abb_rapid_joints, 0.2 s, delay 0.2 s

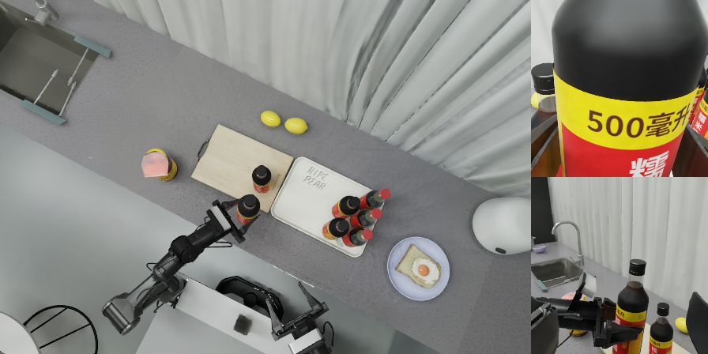R joints 49 59 -94 8 37 -5, 173 -61 469, 59 81 0, 81 -59 -1, 79. L joints -19 64 -63 -33 19 31, 337 128 281, 84 -47 -26, -48 -87 1, 64. Camera 228 19 1418, 19 9 -98, 43 -90 0
T_ROB_R: MoveAbsJ [49.0,58.6,-93.7,8.3,37.2,-4.8], vmax, fine, tool0;
T_ROB_R: g_MoveTo 79.1;
T_ROB_L: MoveAbsJ [-19.4,63.6,-63.3,-33.1,19.1,30.8], vmax, fine, tool0;
T_ROB_L: g_MoveTo 64.1;

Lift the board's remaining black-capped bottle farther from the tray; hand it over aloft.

T_ROB_R: MoveAbsJ [49.4,60.4,-93.6,7.3,36.3,-4.0], vmax, fine, tool0;
T_ROB_R: g_MoveTo 79.5;
T_ROB_L: MoveAbsJ [-20.3,62.6,-73.6,-50.3,29.3,45.7], vmax, fine, tool0;
T_ROB_L: g_MoveTo 23.7;
